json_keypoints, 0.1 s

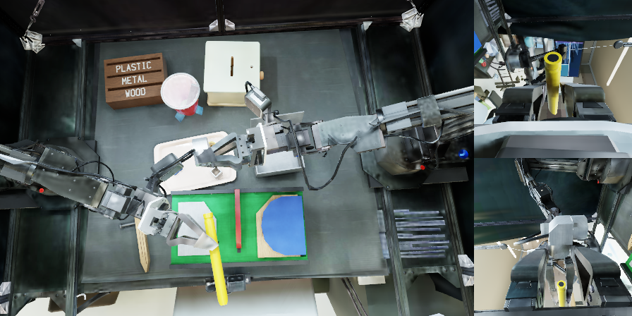R -53 40 321, -13 99 0, -2 -1 -100, 27. L -199 31 317, -41 -91 -3, -3 -2 100, 17. Camera -168 -18 852, 21 -1 -98, -6 -100 -1
{"right": {"points": [-37.3, -79.4, 321.6, -52.8, 39.7, 345.1, -53.8, 39.5, 297.7]}, "left": {"points": [-149.6, 140.3, 320.7, -199.8, 30.8, 335.6, -198.7, 31.4, 299.0]}}

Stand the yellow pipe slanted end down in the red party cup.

{"right": {"points": [-31.6, -78.6, 323.7, -46.4, 40.5, 333.6, -46.8, 40.4, 313.6]}, "left": {"points": [-154.1, 141.7, 321.0, -205.6, 33.1, 327.9, -204.9, 33.3, 307.9]}}
